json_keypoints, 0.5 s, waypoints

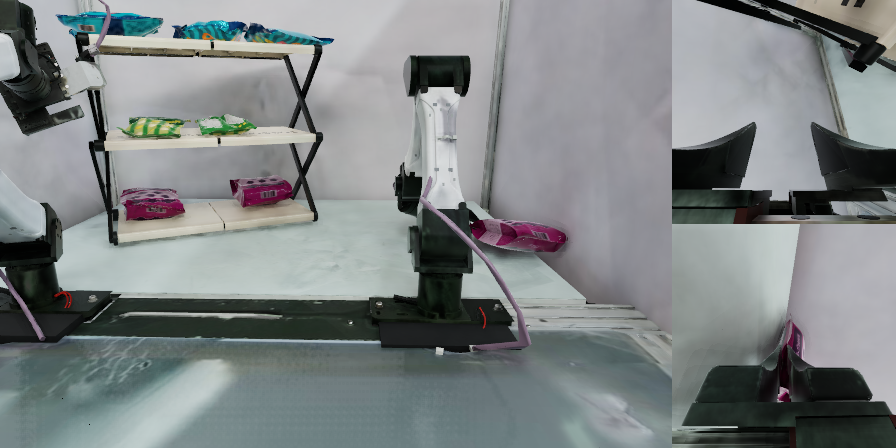R 381 -470 33, 38 -84 -37, 14 -35 93, 8. L 231 433 305, 89 37 -27, -10 -41 -91, 84. Camera -605 -178 324, 96 4 -28, 4 -100 0
{"right": {"points": [335.1, -368.4, 78.2, 379.3, -464.8, 20.3, 383.1, -474.6, 46.3]}, "left": {"points": [124.6, 389.0, 336.9, 225.9, 411.9, 257.4, 236.7, 454.7, 351.8]}}

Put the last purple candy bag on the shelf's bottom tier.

{"right": {"points": [315.3, -312.5, 139.0, 371.8, -408.1, 92.5, 374.8, -413.6, 111.5]}, "left": {"points": [124.5, 388.9, 336.8, 225.8, 411.8, 257.4, 236.6, 454.6, 351.8]}}
